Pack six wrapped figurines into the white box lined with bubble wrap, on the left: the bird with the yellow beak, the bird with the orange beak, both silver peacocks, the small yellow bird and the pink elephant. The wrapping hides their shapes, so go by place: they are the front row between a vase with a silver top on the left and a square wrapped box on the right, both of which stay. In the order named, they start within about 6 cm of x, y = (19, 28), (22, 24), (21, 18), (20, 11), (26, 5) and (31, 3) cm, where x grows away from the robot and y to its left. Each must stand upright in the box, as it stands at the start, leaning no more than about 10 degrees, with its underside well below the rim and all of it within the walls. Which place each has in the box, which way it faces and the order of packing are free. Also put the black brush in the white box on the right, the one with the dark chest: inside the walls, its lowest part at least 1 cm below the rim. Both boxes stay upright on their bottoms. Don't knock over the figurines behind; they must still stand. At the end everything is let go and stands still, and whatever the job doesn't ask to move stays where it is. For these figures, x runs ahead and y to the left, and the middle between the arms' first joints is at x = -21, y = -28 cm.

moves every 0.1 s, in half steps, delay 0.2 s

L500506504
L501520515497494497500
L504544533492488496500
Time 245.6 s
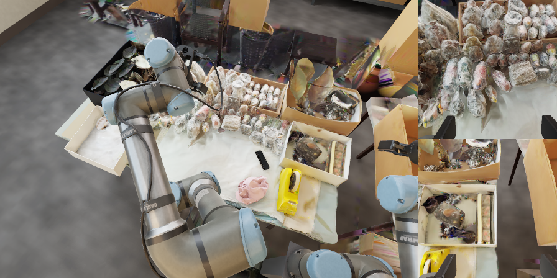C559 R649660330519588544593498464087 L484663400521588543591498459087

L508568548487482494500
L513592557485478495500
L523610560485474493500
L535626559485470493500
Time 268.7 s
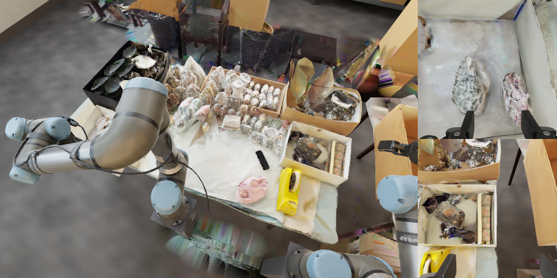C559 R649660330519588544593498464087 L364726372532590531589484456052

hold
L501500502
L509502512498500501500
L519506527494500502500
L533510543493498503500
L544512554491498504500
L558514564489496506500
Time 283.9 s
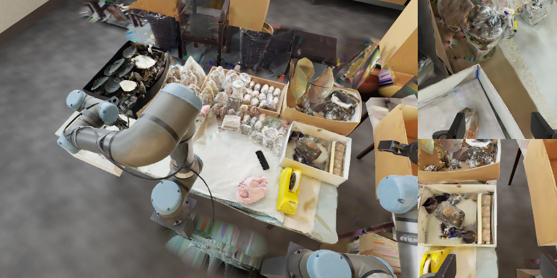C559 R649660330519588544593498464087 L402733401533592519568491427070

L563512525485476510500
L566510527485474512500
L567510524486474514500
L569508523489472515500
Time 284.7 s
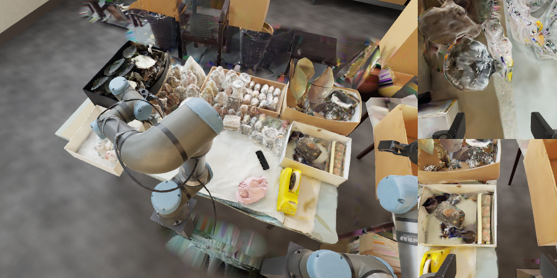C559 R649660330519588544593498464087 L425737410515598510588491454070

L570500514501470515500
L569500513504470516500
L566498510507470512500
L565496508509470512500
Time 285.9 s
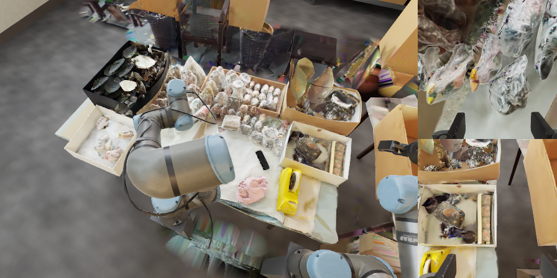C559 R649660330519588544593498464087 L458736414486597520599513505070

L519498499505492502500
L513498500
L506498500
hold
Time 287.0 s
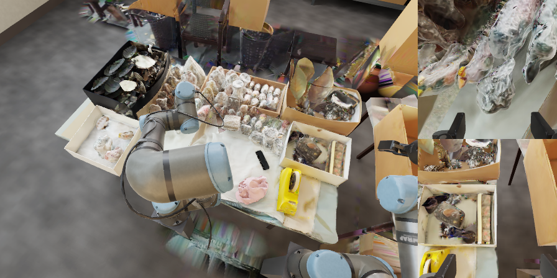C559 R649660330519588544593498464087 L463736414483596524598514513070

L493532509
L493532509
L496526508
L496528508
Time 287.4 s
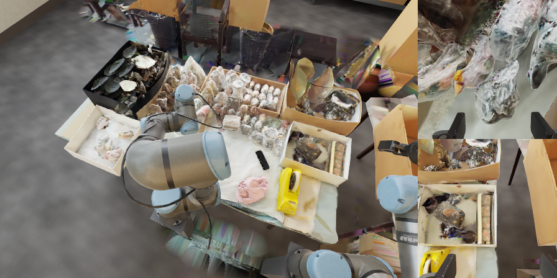C559 R649660330519588544593498464087 L462741416483596524598514513070

L496528506
L494534507
L494532507
L496526506
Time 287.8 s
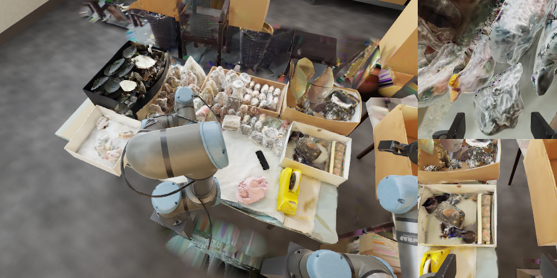C559 R649660330519588544593498464087 L461746418483596524598514513070

L497518503
L499514503
L498510501499500498460
L500506500499500498460
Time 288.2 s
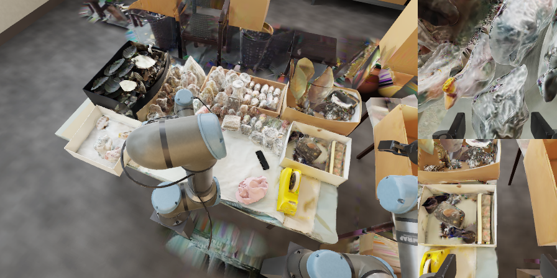C559 R649660330519588544593498464087 L460750419483596524598514513070

L500502500500500500460
L502502499500500500460
L500482500500500500460
L500462500500500500460
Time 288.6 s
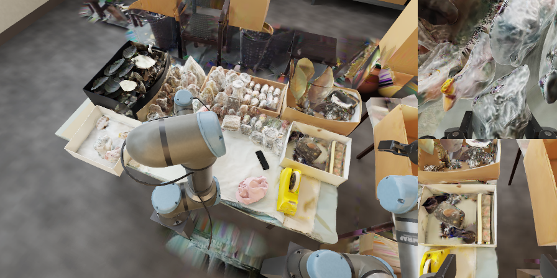C559 R649660330519588544593498464087 L460751419484596524598514513054

L497422499
L496400495
L483388472
L470394449
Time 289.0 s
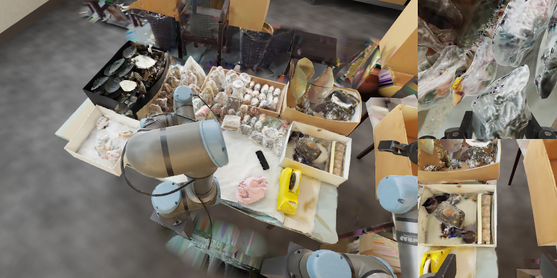C559 R649660330519588544593498464087 L460743418484596523598514513054

L458402428
L455408421
L453414415
L452418413
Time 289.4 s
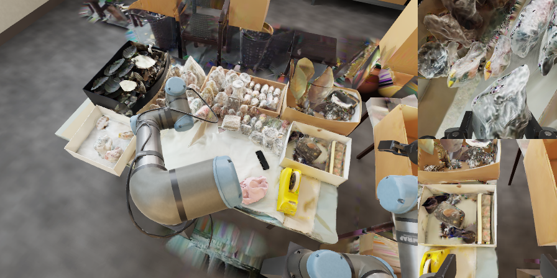C559 R649660330519588544593498464087 L454724408483596524598514513054

L471450445
L486476480
hold
hold
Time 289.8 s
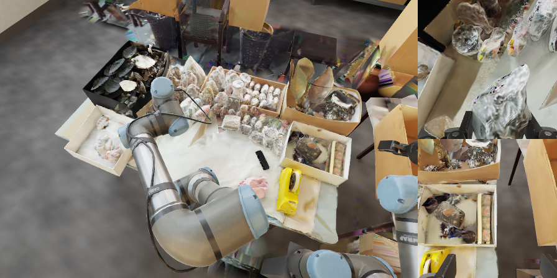C559 R649660330519588544593498464087 L447712395483596524598514513054

hold
L486498508500496500490
L446496522500488500490
L387494540500478500490
L325496551500468500490
L273504545500462500490
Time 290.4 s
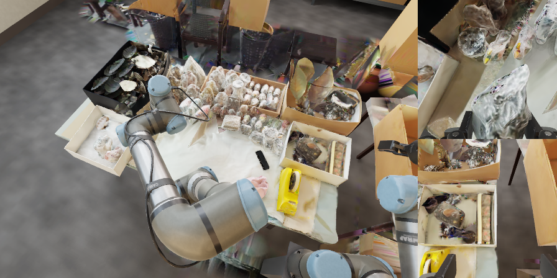C559 R649660330519588544593498464087 L442711398482596523597514518054

L231516524500456500490
L207528493500454500490
L200540459500454500490
L219548429500456500490
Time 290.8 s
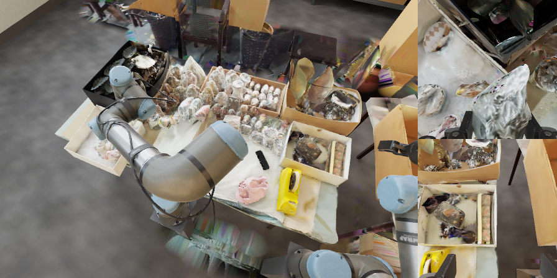C559 R649660330519588544593498464087 L399712404477596518590514541054

L257550410500462500490
L313546412500470500490
L384532437500482500490
L449514472500492500490
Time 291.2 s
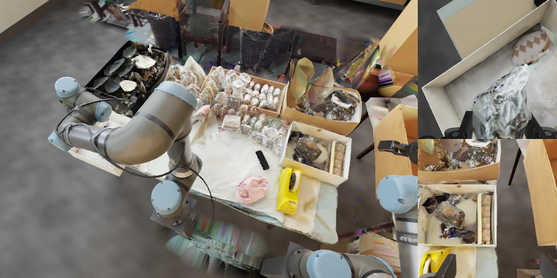C559 R649660330519588544593498464087 L350721392473596511576514564054

L487502494
hold
hold
hold
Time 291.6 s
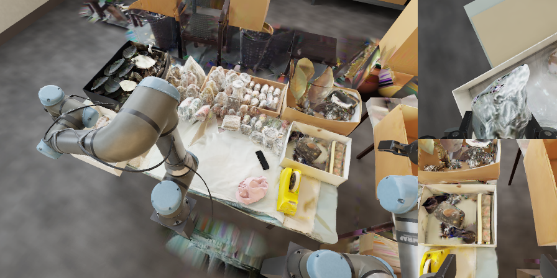C559 R649660330519588544593498464087 L339723386473596510572514568054

L500514500
L500524500
L502534499
L502534499
L502534499
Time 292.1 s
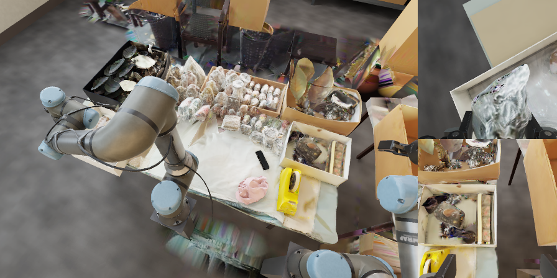C559 R649660330519588544593498464087 L339726386473596510572514568054

L500534500
L500534500
L500526500
L500526500
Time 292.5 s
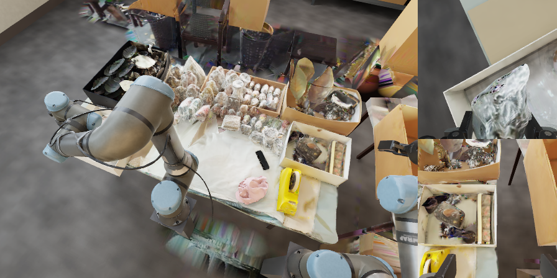C559 R649660330519588544593498464087 L339732386473596510572514568054

L500528500
L502534499
L502534499
L502534499
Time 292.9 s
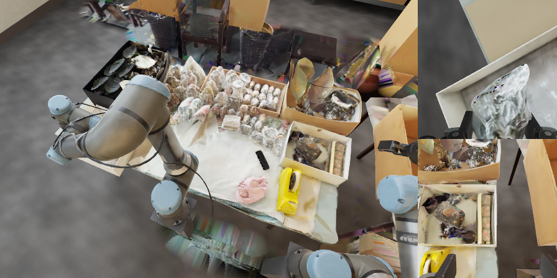C559 R649660330519588544593498464087 L339737386473596510572514568054

L500534500
L500534500
L500526500
L502518499
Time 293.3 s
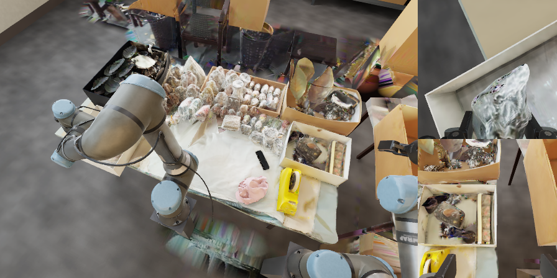C559 R649660330519588544593498464087 L339743386473596510572514568054

L502512499
L502510499500500500514
L500506500500500500511
L500502500500500500511
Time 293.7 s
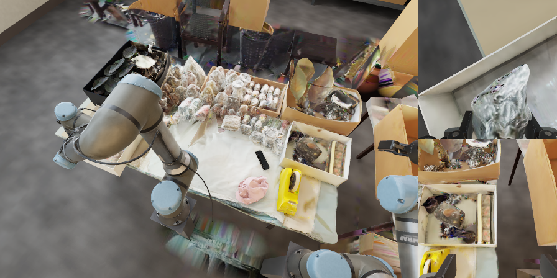C559 R649660330519588544593498464087 L339746386473596510572514568054

L500502500500500500507
L507480497
L513460495
L535428491
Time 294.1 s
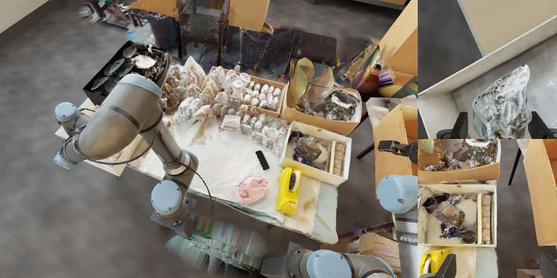C559 R649660330519588544593498464087 L340747386473596510572514568065

L548412492
L569406491500500500474
L578416492500500500474
L586422491500500500475
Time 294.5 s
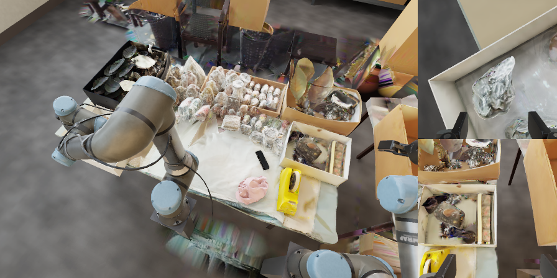C559 R649660330519588544593498464087 L346734385473596510572514568065

L587424493500500500490
L589424492
L589424492
L555452494
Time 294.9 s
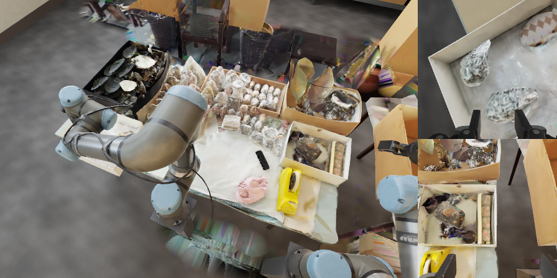C559 R649660330519588544593498464087 L361720383473596510572513568039

L523480498
hold
hold
hold
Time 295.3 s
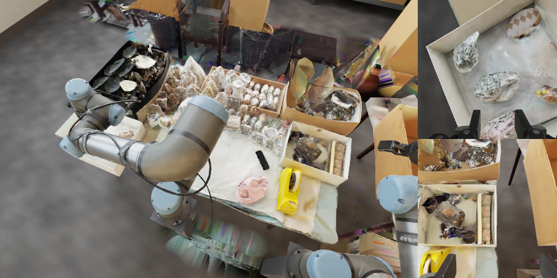C559 R649660330519588544593498464087 L371712383473596510572513568039

L512506515502506499500
L548522559502526495500
L603546615502554489500
L659564656502580482500
L708574667504594477500
L743576657503600475500
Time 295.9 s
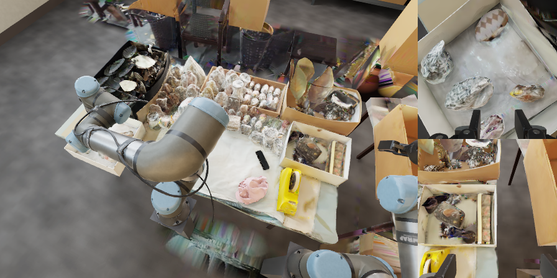C559 R649660330519588544593498464087 L382717396480597516586509551039

L759574627504598477500
L748564590505590479500
L707550555504570482500
L634532527502546489500
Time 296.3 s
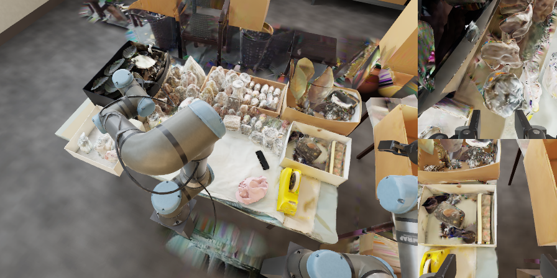C559 R649660330519588544593498464087 L426730423507597523599495491039

L561514509500520496500
L515504501
hold
hold
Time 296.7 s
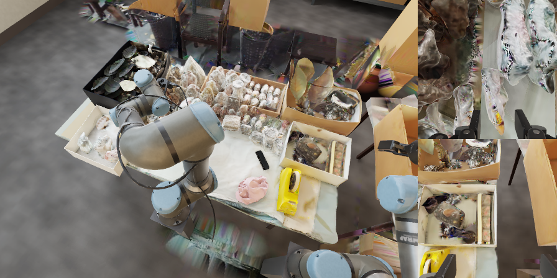C559 R649660330519588544593498464087 L448736428519596520593489465039

hold
L503512501
L506524504500498500500
L507532506
L507532506
L506526504500498500500
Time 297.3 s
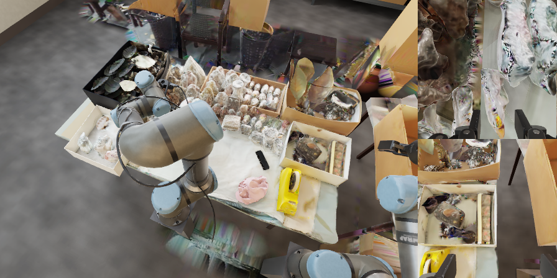C559 R649660330519588544593498464087 L449738429519596521593489466039

L506528504
L506528504
L507532506
L506524504
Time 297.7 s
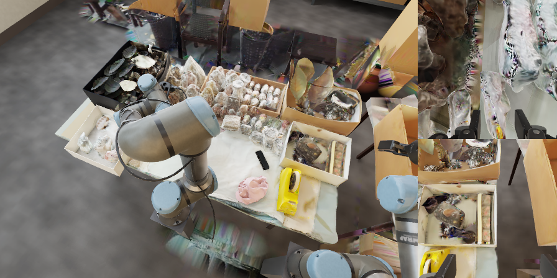C559 R649660330519588544593498464087 L450743430519596521594489467039

L503516503
L502508499500500500461
L502504499500500500461
L500502500500500500461
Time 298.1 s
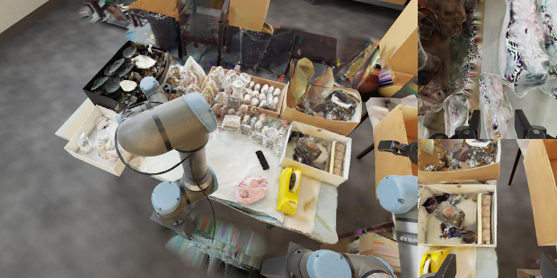C559 R649660330519588544593498464087 L451747431519596521594489467039

L500502500500500500475
L487488499500500500475
L475474497500500500475
L474434493
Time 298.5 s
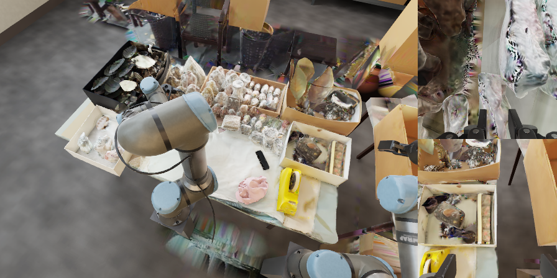C559 R649660330519588544593498464087 L451747430519596521594488467025

L486404492
L484392470
L478404448
L468418427
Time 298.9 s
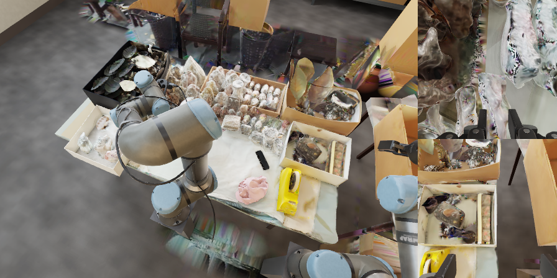C559 R649660330519588544593498464087 L447736429519596521594488467025

L467424423
L463430418
L464434415
L465434413
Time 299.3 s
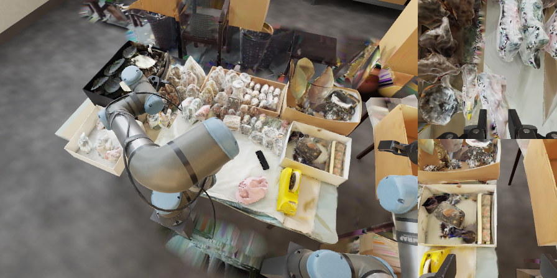C559 R649660330519588544593498464087 L442720416519596521594488467025

L466434415
L478456446
L488480479
hold
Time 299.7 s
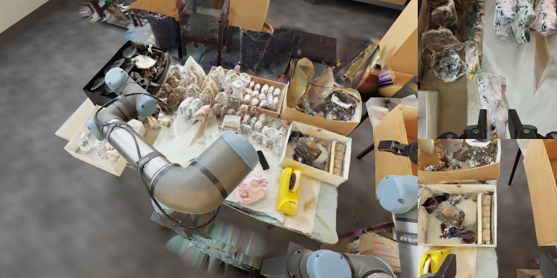C559 R649660330519588544593498464087 L435709401519596521594488467025

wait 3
L485498506
L443496519498504501490
L382496534498510501490
L323502541498516501490
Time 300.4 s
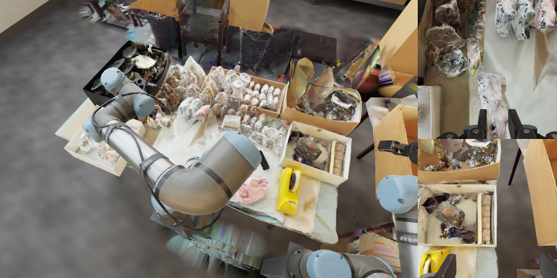C559 R649660330519588544593498464087 L433707400519596521594488467025

L281514538500518500490
L259532524500518500490
L257550506500518500490
L278560490500516500490
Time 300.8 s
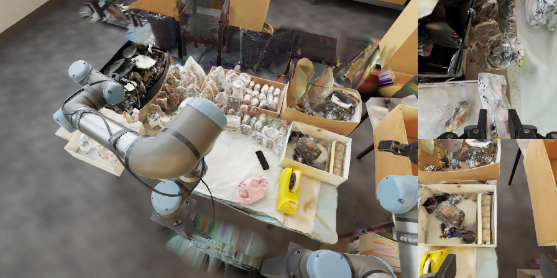C559 R649660330519588544593498464087 L400708407521596518590488458025

L320558482500514500490
L385542484500508500490
L450520491
L489506498
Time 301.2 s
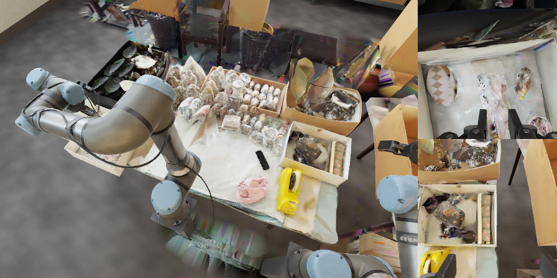C559 R649660330519588544593498464087 L362718406523596517585488449025

hold
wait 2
L501512502
L500522506
L501532508
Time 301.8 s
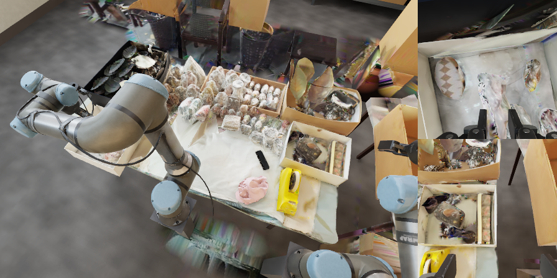C559 R649660330519588544593498464087 L358720405523596516585489449025

L501534508
L501534508
L501534508
L501534508
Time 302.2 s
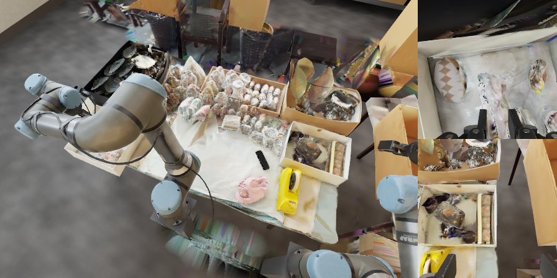C559 R649660330519588544593498464087 L358725406523596516585489449025

L502530506
L503530507
L503530507
L501534508
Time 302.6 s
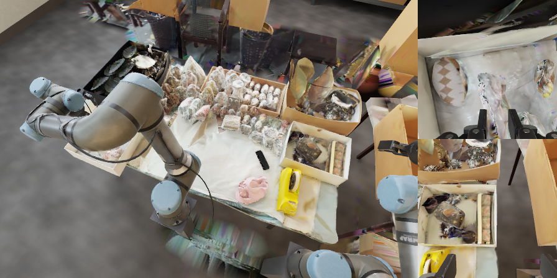C559 R649660330519588544593498464087 L358731408523596516585489449025

L501532508
L501534508
L504532509
L503534507
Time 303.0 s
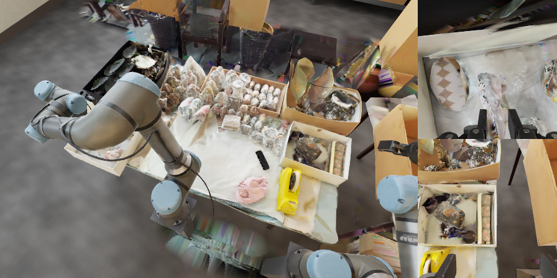C559 R649660330519588544593498464087 L358736409523596516585489449025

L503530507
L502522506
L502514506
L501508502499500498514
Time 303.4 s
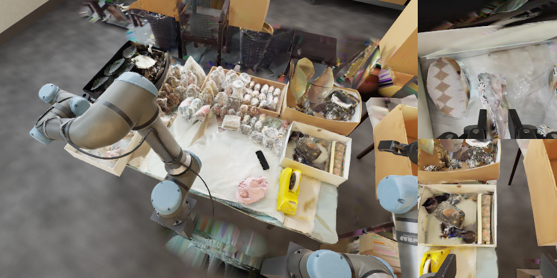C559 R649660330519588544593498464087 L358742411523596516585489449025

L503506501499500498511
L502504499499500498511
L502502499500500500505
L497482497
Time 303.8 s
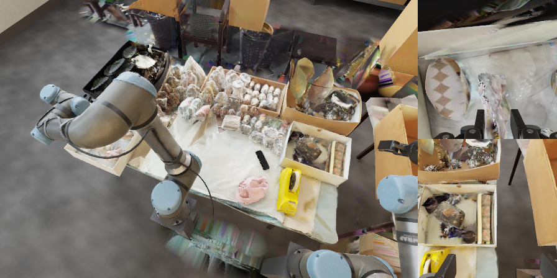C559 R649660330519588544593498464087 L358743411523596516585488449034

L491458493
L498422471
L508402452
L527396434500500500535
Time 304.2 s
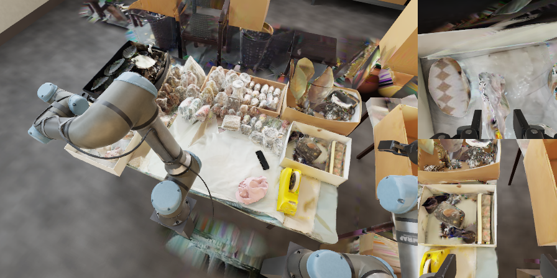C559 R649660330519588544593498464087 L357739410524596516585488449036

L539404428500500500535
L549412420500500500534
L553414418500500500521
L553416418500500500509
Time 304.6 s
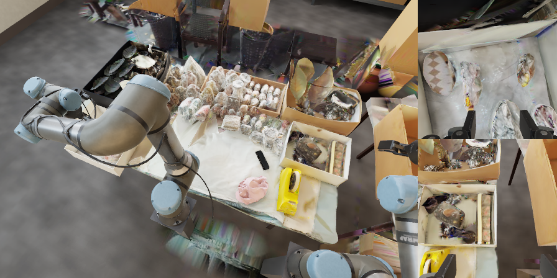C559 R649660330519588544593498464087 L362721399524596516585488449055

L554418418
L533448447
L515478477
hold
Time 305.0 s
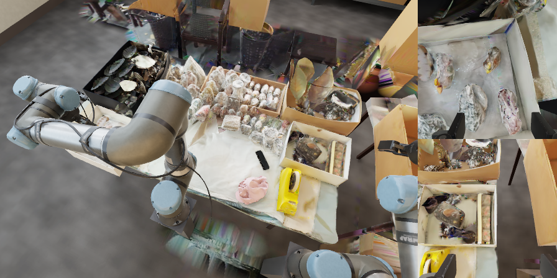C559 R649660330519588544593498464087 L372706384523596516585488449071

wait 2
L507506506503506501500
L523518526507518508500
L546536553516536513500
L572550578520554520500
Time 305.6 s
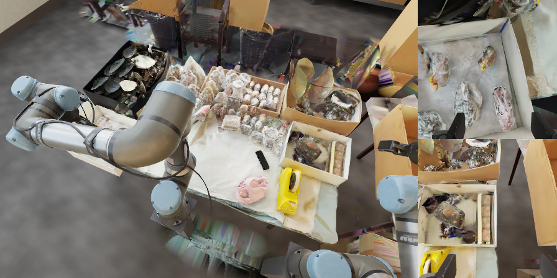C559 R649660330519588544593498464087 L373705383523596516584489447071

L598562591526570524500
L623568595531580531500
L641570590534586532500
L654566579534586534500
